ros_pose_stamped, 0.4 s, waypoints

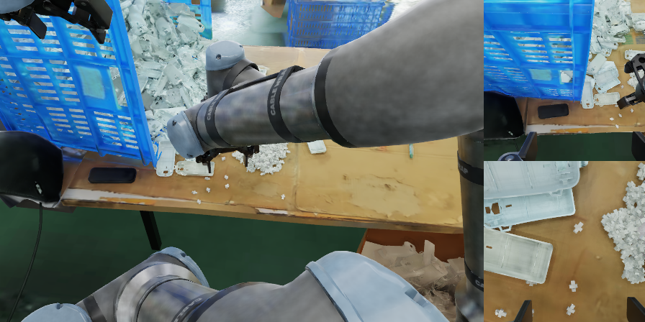R 501 103 40, 0 0 -100, 34 -94 0, 88. L 371 308 441, 49 3 -87, 0 -100 -3, 88. Camera -119 2 714, 69 7 -72, 11 -99 1
right_pose: {position: {x: 0.5010, y: 0.1030, z: 0.0405}, orientation: {x: -0.985, y: -0.171, z: 0.002, w: 0.001}}
right_gripper: {position: 0.0876}
left_pose: {position: {x: 0.3706, y: 0.3076, z: 0.4412}, orientation: {x: -0.967, y: 0.003, z: -0.255, w: 0.015}}
left_gripper: {position: 0.0876}

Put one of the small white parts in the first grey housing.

right_pose: {position: {x: 0.5040, y: 0.1058, z: 0.0286}, orientation: {x: -0.985, y: -0.172, z: 0.002, w: 0.001}}
right_gripper: {position: 0.0464}
